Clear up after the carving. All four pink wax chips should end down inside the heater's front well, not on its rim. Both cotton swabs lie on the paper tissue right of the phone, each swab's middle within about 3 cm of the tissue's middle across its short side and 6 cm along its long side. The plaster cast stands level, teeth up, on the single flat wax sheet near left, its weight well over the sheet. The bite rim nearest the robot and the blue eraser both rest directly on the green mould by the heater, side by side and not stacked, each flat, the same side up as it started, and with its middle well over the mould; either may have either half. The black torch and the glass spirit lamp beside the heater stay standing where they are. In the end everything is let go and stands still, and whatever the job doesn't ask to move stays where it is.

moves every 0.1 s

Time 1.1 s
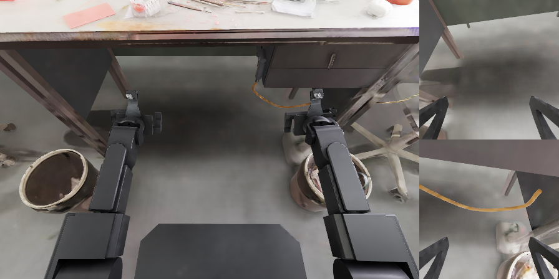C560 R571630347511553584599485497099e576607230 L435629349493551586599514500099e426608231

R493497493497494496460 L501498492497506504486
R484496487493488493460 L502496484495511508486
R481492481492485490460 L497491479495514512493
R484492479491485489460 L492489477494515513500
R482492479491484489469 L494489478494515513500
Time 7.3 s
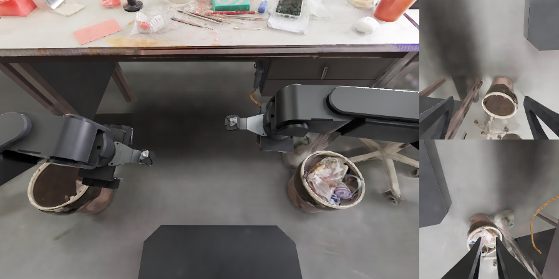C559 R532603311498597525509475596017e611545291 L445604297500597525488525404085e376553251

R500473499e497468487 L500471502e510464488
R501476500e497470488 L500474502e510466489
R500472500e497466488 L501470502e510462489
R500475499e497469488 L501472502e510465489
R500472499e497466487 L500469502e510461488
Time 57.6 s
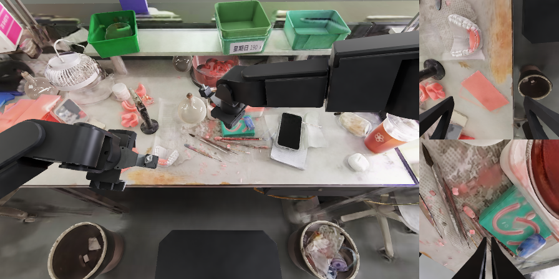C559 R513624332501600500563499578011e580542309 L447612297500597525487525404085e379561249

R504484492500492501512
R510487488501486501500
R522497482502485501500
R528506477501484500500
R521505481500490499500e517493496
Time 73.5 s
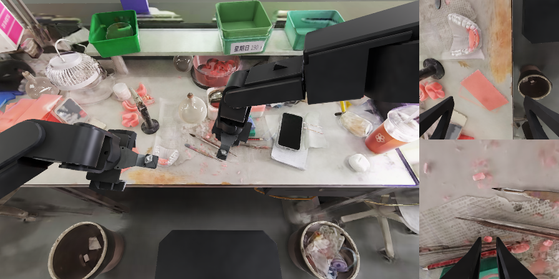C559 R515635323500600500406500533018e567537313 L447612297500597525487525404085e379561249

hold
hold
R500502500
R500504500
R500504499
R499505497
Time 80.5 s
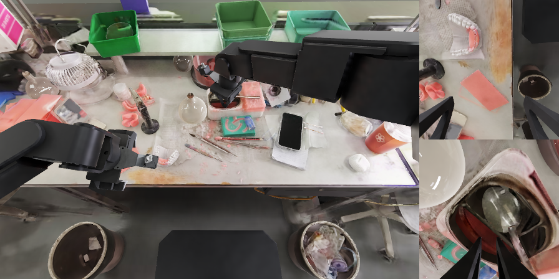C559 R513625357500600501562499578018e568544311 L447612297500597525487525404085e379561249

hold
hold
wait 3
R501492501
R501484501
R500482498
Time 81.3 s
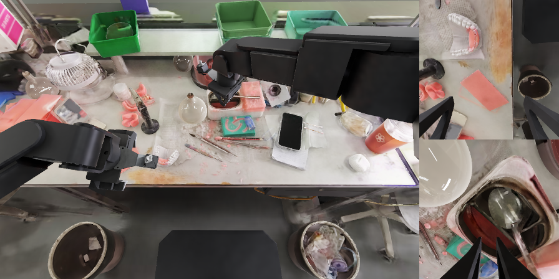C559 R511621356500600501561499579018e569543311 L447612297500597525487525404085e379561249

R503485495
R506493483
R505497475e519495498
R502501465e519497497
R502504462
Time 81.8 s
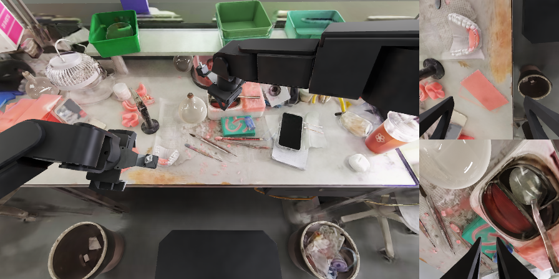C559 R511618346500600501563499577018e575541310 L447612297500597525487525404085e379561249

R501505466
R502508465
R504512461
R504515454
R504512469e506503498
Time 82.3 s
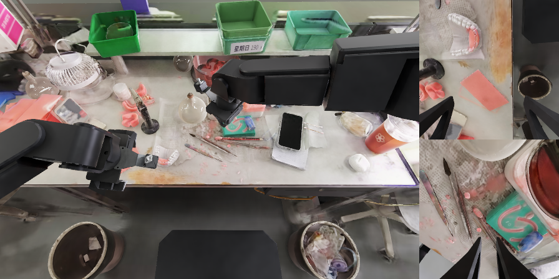C559 R510619331499600502562499578018e580543309 L447612297500597525487525404085e379561249

R502510470e504502498
R505508468
R501506463
R502510458
R503515456
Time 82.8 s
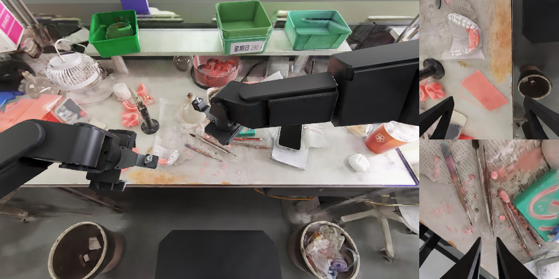C559 R509621316499600502563499578018e580545308 L447612297500597525487525404085e379561249

R503513465
R503513473
R504514480e500508497
R504514482e499506498
R504515487
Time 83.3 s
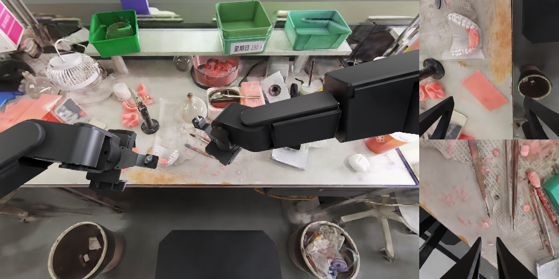C559 R510625307499600503562499579018e580549307 L447612297500597525487525404085e379561249

R501515492
R502517493
R503515495
R502513497
R502513498
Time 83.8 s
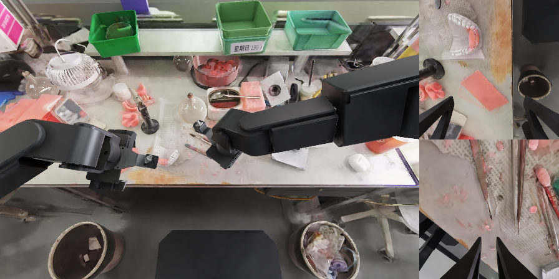C559 R510629306499600502562499578018e580551306 L447612297500597525487525404085e379561249

R502515496
R501515496
R501514496
R500510497
R499507496
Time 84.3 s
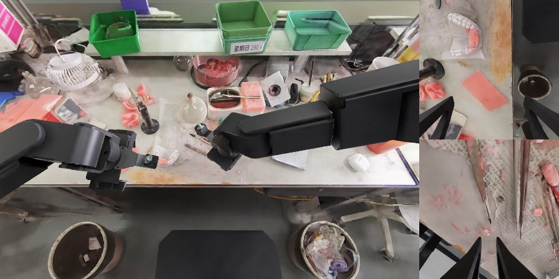C559 R511632306499600501563500578018e580552306 L447612297500597525487525404085e379561249

R499506496
R499506496
R499506497
R499506496
R499505497
R499502499
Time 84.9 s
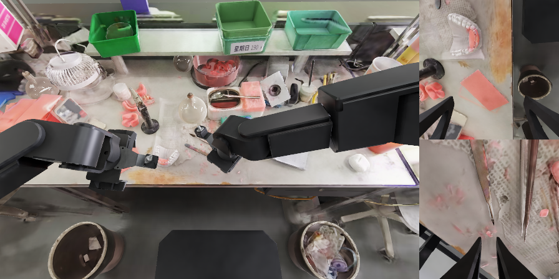C559 R511634305500600501562500578018e579553305 L447612297500597525487525404085e379561249

hold
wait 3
R500501500
R500502501
R501503501
R500503500
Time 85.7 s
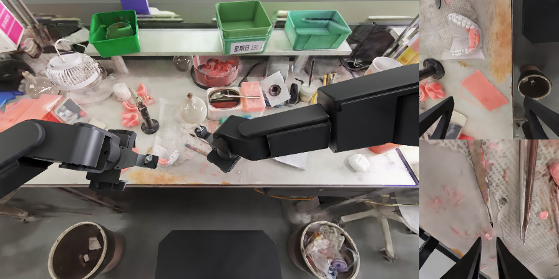C559 R511634305500600501562500578018e579554305 L447612297500597525487525404085e379561249

R500503499
R500503499
R501502500
hold
hold
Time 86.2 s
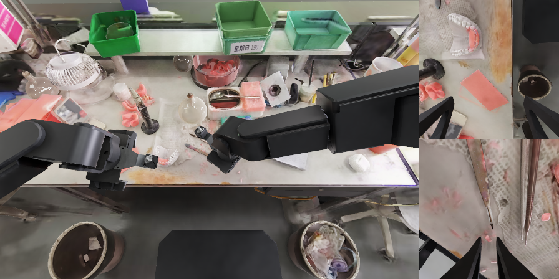C559 R511635305499600501562500578018e579554305 L447612297500597525487525404085e379561249

hold
R500502499
R500503499
R500504499
R500504500
R500502500499500500495
R500502500499501500495
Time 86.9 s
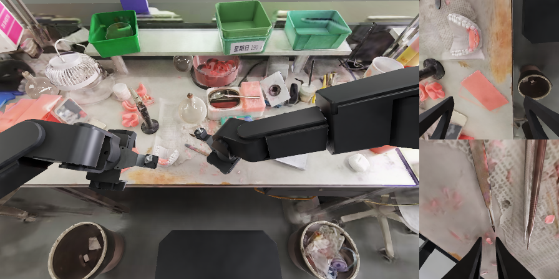C559 R510636305499600500561500579015e579555305 L447612297500597525487525404085e379561249

R501502500500501500493
R502502501500501500495
R502502502500502500495
R504502503500502499495
R504502503500502499495
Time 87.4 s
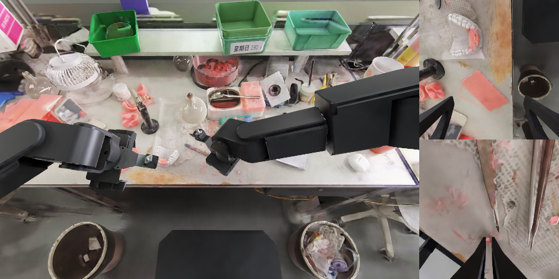C559 R510636304499600500561501579007e579555305 L447612297500597525487525404085e379561249

R504502503500502499495
R504502503500502499495
R504502503500502499506
R504502503
R504501503
R504502503
R504502503
R504502503
R504501503
R504501503
R503492504
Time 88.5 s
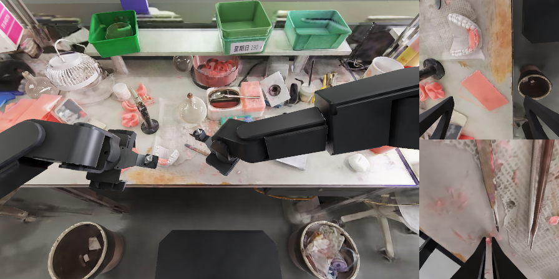C559 R510636304499600500561500579007e579555305 L447612297500597525487525404085e379561249

R504483505
R501474516
R499468526
R499471539
R502479543
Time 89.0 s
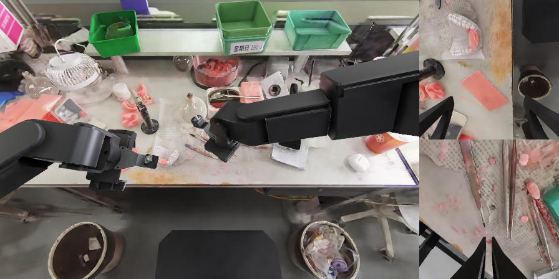C559 R509628312499600499560501580007e579549307 L447612297500597525487525404085e379561249

R504484544
R503484545502503500500
R501483546502502500500
R498483544
R497485533
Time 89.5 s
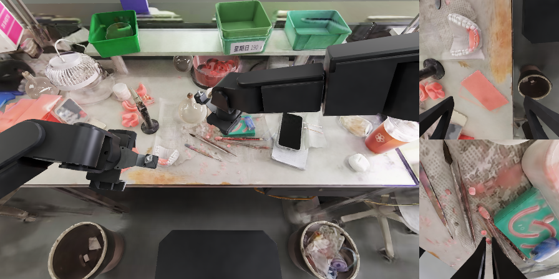C559 R510625330500600500561500579007e577543309 L447612297500597525487525404085e379561249

R498485534
R498485535
R498483544
R498483533502503501500
R499486531501503501500
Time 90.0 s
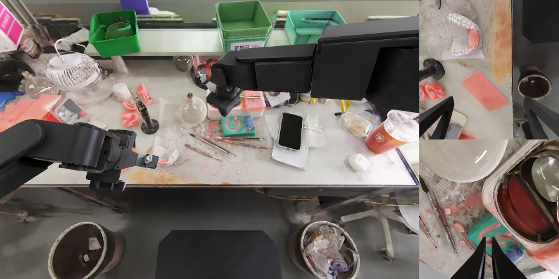C559 R510622344500600500562500579007e573539311 L447612297500597525487525404085e379561249

R498489528
R498488533
R498487523
R499492518
R497497515
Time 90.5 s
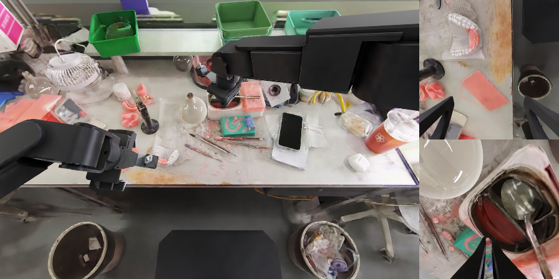C559 R511621353501600500562500579007e568538312 L447612297500597525487525404085e379561249

R496498515
R497498510
R498500505
R498502502e494496501
R496504500e493497501
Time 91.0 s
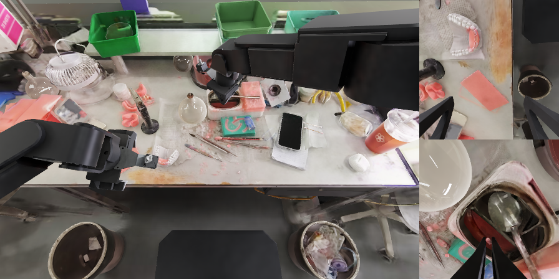C559 R510623356499600500563500578007e565539312 L447612297500597525487525404085e379561249

R497504500
R497503502
hold
R498501498500500500514
R497500497500499500512
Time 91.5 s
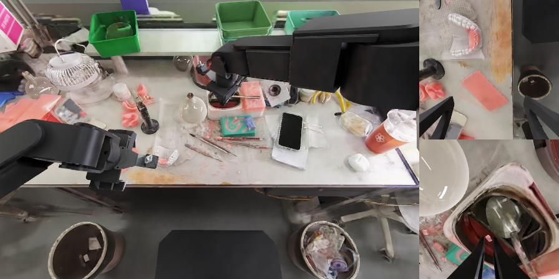C559 R510624357500600501563500578014e563539312 L447612297500597525487525404085e379561249

R497500497499499500508
R497499497
R496499497
R497499498
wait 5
R500491499 L501494500
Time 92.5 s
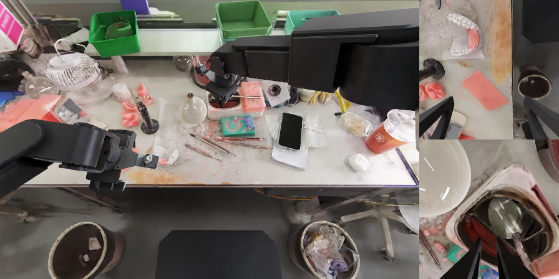C559 R509624357500600500563500578018e563538313 L447612297500597525487525404085e379561250

R500482499 L501489501
R504476499501499501526 L508490506497501500500e501487521
R511470502502499501527 L512494511494502500500e506487532
R527475497502498502515 L515505518493503502500
R536479492503497503500 L520516522492502501500
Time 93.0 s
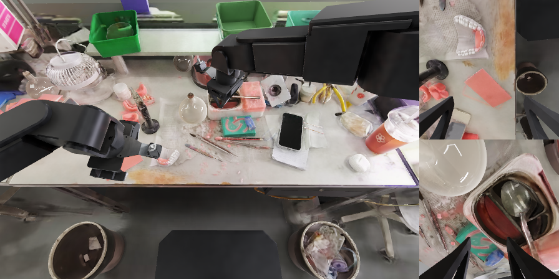C559 R512617352499600499559501581044e570534312 L450610301498598517485517403085e381557259

R529487495 L526515514493502498500e519504533
R527489494502498501500 L526513515495502498500e518497534
R528490491503496501500 L520513517495503501500
R538490488503496501500 L526518518493502500500
R543491489503497501500 L528519514493503498500
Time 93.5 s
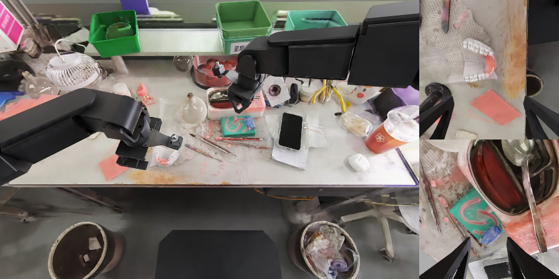C559 R525615345496600500554503584044e587532309 L459617308499600507482507402085e390558273

R540492487503496501500 L522516513493502499500e521493532
R539492486503495501500 L518515511493501500500e519486532
R527492493503497501500 L511508510497503501500
R528492493503498501500 L513509504
R531492491503496501500 L511511499
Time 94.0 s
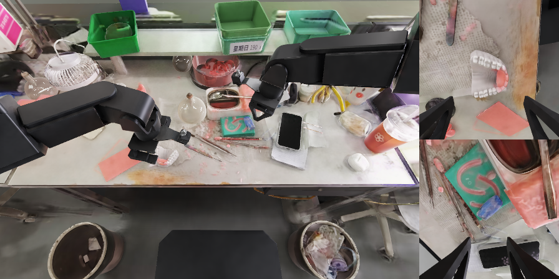C559 R536615338493600501548503588044e600530303 L462622312499600501481501402085e394555281

R541492487503496501500e540495476 L511513499e509496512
R531493495503499500500e529497481 L511511497e509492513
R527494491502500502500 L507503501
R527497485501496502500 L508498505
R539498480501496501500 L508500503
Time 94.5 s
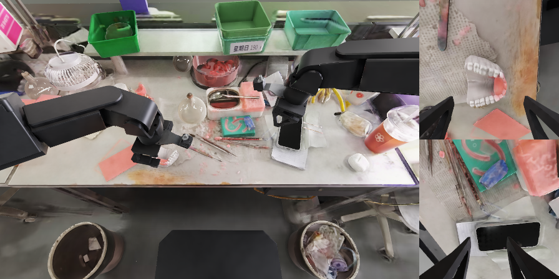C559 R549613331490600502540502592044e613528295 L462625311499600499481499402085e396553283

R531499490 L508500503
R528498488501499501500 L508500502e506492510
R529497485502496502500 L508500502e506490511
R541497481502497501500 L504498501
R533498489 L503500499
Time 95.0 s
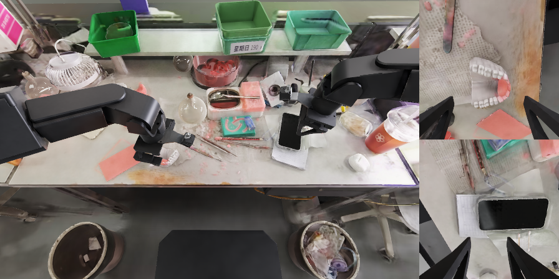C559 R564613323488599503534501594044e625525284 L464625312499600500480500402085e397551286

R527497490502499500500 L503501498
R525496489502497501500 L503501498
R532497487501499500500e521497472 Le501492505
R527498493e516499478 Le501491506
R518499495502500500500 L499498501
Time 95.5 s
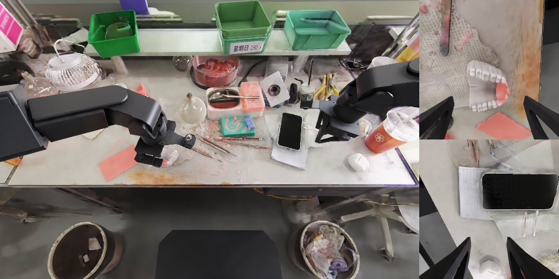C559 R573613318487599503531501595044e631524276 L464626311499600499479499402085e397550287

R515500494502498500500 L500498502
R517501494
R517502494501500500500
R515502495
R513500498
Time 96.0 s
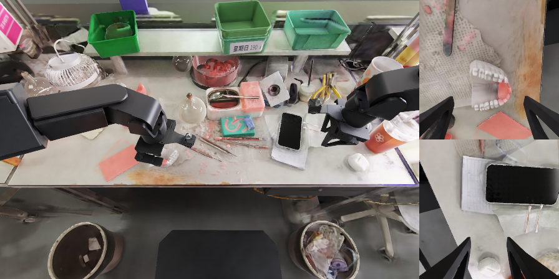C559 R577613315485599504526500597044e633523272 L464626312499600500480500402085e397549287

R511503499 Le501492504
R510505499 Le501492504
R511507498 L498498500
R511506499501501499500 L500500498
R511504500
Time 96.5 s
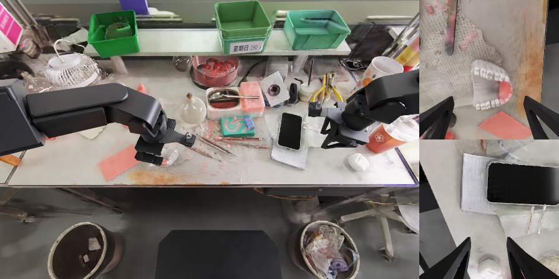C559 R577615315484599504525500597044e634524272 L464625312499600501479500402085e398547288

R511502500
R511501500
R511501500
R510501500 L498501499
R510501500
R508501500
R504501501
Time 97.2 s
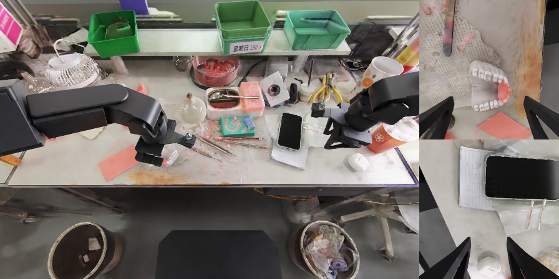C559 R579615315485599505527499596044e634524271 L464626312499600500479500402085e398547288

R502500501
hold
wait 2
L500503500
L500506499
L499512499
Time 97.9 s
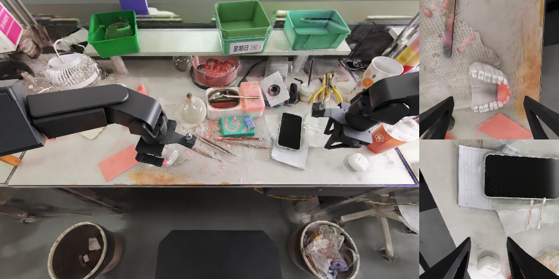C559 R580615315485599505527499596044e634524271 L465626312500600500479500402085e398548288

L498516499
L499518498
L499516500
L502512501
L504512500
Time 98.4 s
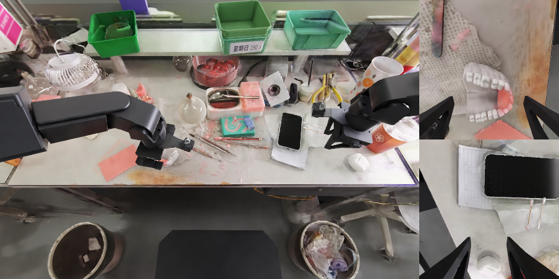C559 R580615315485599505527499596044e634524271 L463631311500600500480500402085e398550287

L506510500
L506511499
L507511500
L506510500
L506507500500500501494
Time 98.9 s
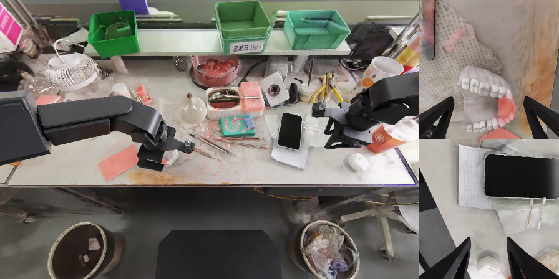C559 R580615315485599505527499596044e634524271 L463634311500600500481500402084e399551287

L506504500500500500494
L507504499500501500488
L507504499500501500488
L507504499500501500488
L505503500500501500488
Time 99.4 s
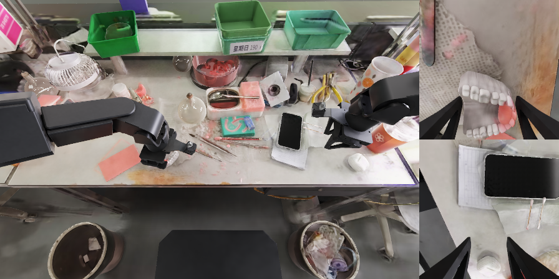C559 R580615315485599505527499596044e634524271 L464635311500600500480500402062e400552288

L502501501500501500488
L500500501500500500488
L500500501500500500494
L500500501500500500494
L500500501500500500494
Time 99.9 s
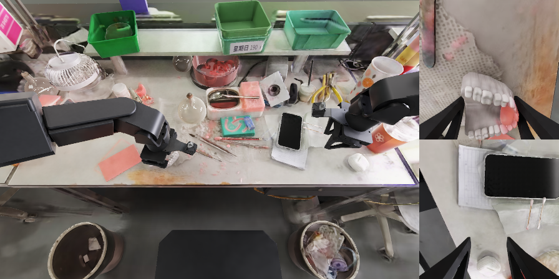C559 R580615315485599505527499596044e634524271 L465635311500600500480500402060e400552288

L500500501500500500504
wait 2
L499494501
L499487501
L490483501
L482482500
L467484500
L451487498501497501500
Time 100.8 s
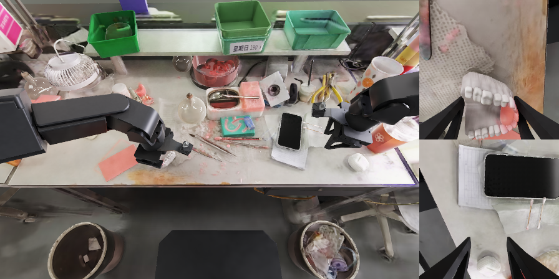C559 R580615315485599505527499596044e634524271 L460632310500600498477498403060e397549286

L456489501502496502500
L460489501502497501500
L460490501
L452490500502497501500
L451491501502496501500
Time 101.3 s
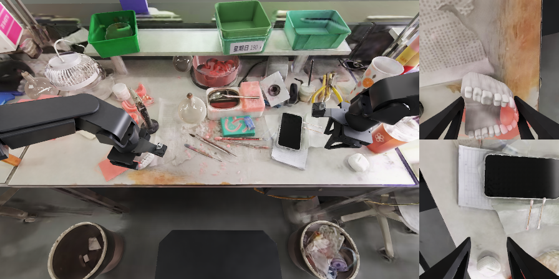C559 R580615315485599505527499596044e634524271 L445631308500600498477498403060e388544279

L458493501502497501500
L463493502501497501500
L471493502501497501500
L472496503502496502500e488495484
L474497502502496501500e489496484
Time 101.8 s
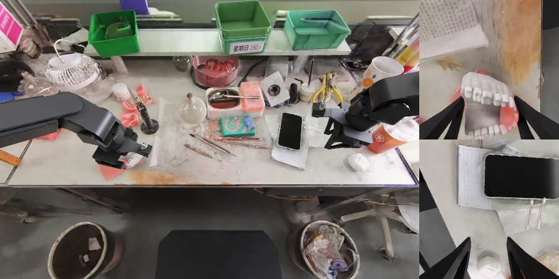C559 R580615315485599505527499596044e634524271 L437631309501600500477500403060e384542275

L474500498500496501500
L474500497500497502500
L479500500501496502500
L481502498500496502500
L483503498500497502500
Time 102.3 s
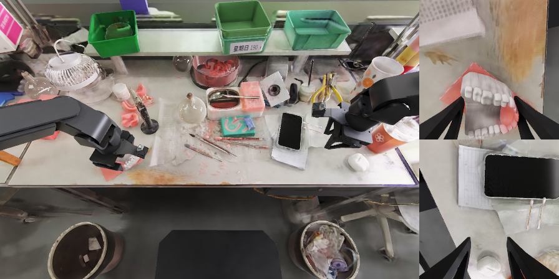C559 R580615315485599505527499596044e634524271 L433634309500600499478499403060e383543273

L484503499501497502500
L487500499501498501520
L487500498500498501520
L487498497499497501514
L489497498
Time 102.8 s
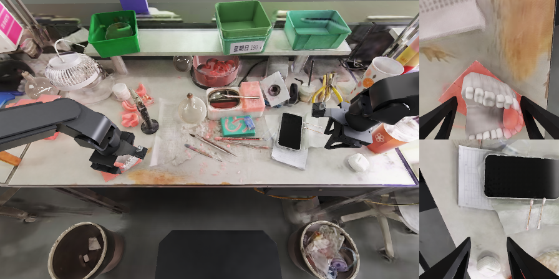C559 R580615315485599505527499596044e634524271 L433635309500600500478500403077e383543273

L489497498
L489497498
L489497498
L490497499
L494498500
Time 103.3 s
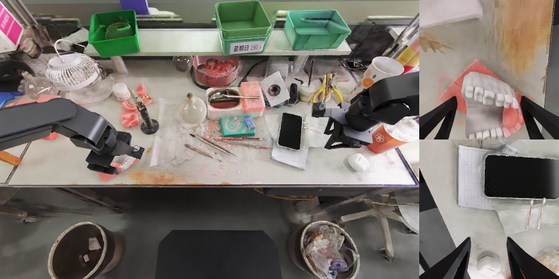C559 R580615315485599505527499596044e634524271 L430635309500600500479500402077e382542272

L498498500
hold
hold
hold
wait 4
L500490500
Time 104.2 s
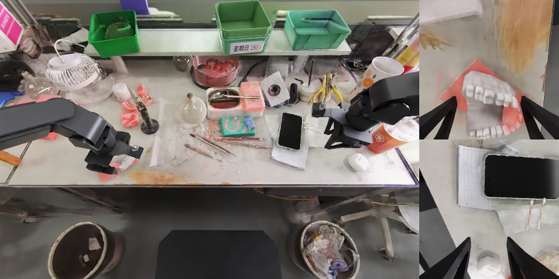C559 R580615315485599505527499596044e634524271 L430634308499600499480499402078e382541271

L500481500
L500470505
L504464507
L504464517503496498494
L502468524503490497494
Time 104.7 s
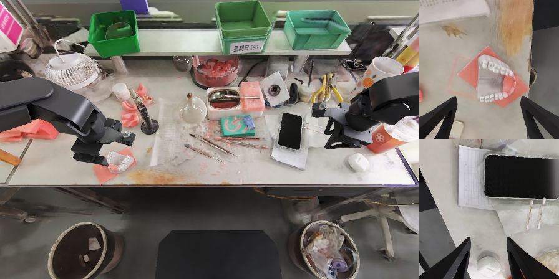C559 R580615315485599505527499596044e634524271 L429620311500600498486498401075e379535270

L498476533503486497488
L494482538503485497488
L494488533502488498488
L499489533502488498488
L503488537501486497488
